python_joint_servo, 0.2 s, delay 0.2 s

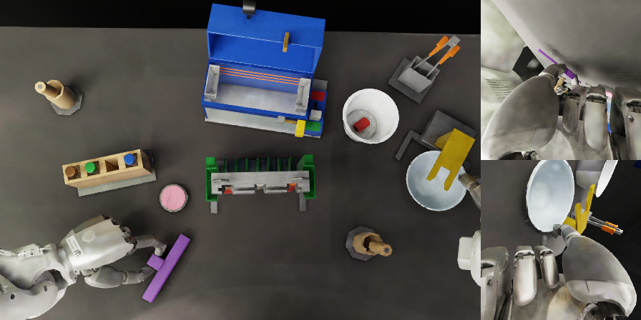R joints 79 -77 -25 104 -22 -49 -28, 416 -389 56, 51 37 -77, 5 89 46, 22, tips -51 -71 198, -48 -99 197, -29 -70 100, -9 -76 95, 9 -85 85. L joints 90 -59 -65 99 -79 -45 27, 250 171 24, -21 -61 -76, 92 -38 5, 20, tips -44 82 192, -42 109 192, -23 78 97, -4 79 91, 17 85 83. Camera 302 11 866, 16 1 -99, 4 -100 -1
right.servo_j([1.374, -1.346, -0.441, 1.822, -0.391, -0.849, -0.494])
right.gripper.move(0.022)
right.move_thumb(-0.051, -0.071, 0.198)
right.move_index(-0.048, -0.099, 0.197)
right.move_middle(-0.029, -0.070, 0.100)
right.move_ring(-0.009, -0.076, 0.095)
right.move_little(0.009, -0.085, 0.085)
left.servo_j([1.567, -1.037, -1.135, 1.736, -1.381, -0.777, 0.470])
left.gripper.move(0.020)
left.move_thumb(-0.044, 0.082, 0.192)
left.move_index(-0.042, 0.109, 0.192)
left.move_middle(-0.023, 0.078, 0.097)
left.move_ring(-0.004, 0.079, 0.091)
left.move_little(0.017, 0.085, 0.083)

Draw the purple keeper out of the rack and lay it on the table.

right.gripper.move(0.024)
right.move_thumb(-0.051, -0.072, 0.198)
left.servo_j([1.427, -1.056, -1.002, 1.672, -1.355, -0.763, 0.538])
left.gripper.move(0.000)
